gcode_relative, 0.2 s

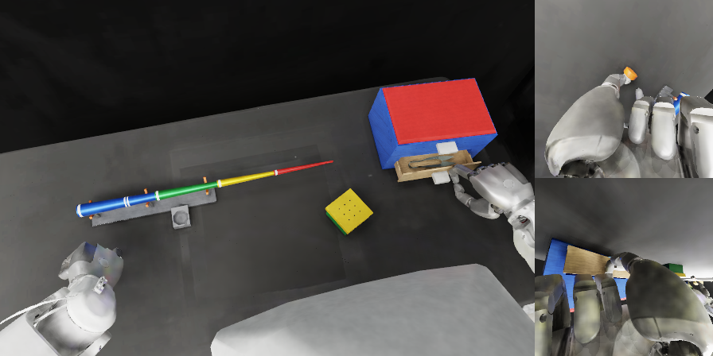R 445 -435 33, 47 21 -86, -88 9 -47, 0, tips -34 -91 189, -33 -95 188, -19 -77 100, 0 -79 94, 19 -84 81. L 390 358 54, 12 48 -87, 97 -25 0, 34, tips -45 77 197, -42 118 197, -17 76 101, 2 78 95, 22 81 85. Camera 191 52 875, 38 -8 -92, -20 -98 0

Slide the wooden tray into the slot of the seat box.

T1 G91 G1 X-4.0 Y-1.0 Z18.1
T2 G91 G1 X0.0 Y0.0 Z0.0 A0.0 B0.0 C0.0 S36.4
